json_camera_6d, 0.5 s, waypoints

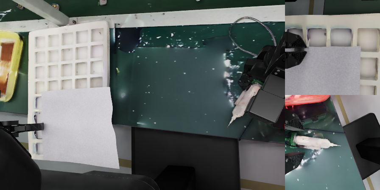R 278 -16 560, 19 30 93, -85 -42 31, 48. L -381 117 835, 42 6 91, 91 -9 -41, 9. Camera 717, -32 -8 -95
{"right": {"position": [0.278, -0.016, 0.560], "rotation": [-0.488, 0.855, -0.178, -0.851, -0.421, 0.313], "gripper": 0.048}, "left": {"position": [-0.381, 0.117, 0.835], "rotation": [-0.059, -0.994, 0.093, 0.906, -0.092, -0.412], "gripper": 0.009}}

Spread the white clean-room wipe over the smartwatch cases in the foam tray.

{"right": {"position": [0.278, -0.016, 0.560], "rotation": [-0.487, 0.855, -0.176, -0.852, -0.421, 0.313], "gripper": 0.049}, "left": {"position": [-0.393, 0.119, 0.840], "rotation": [-0.059, -0.994, 0.095, 0.909, -0.093, -0.407], "gripper": 0.000}}
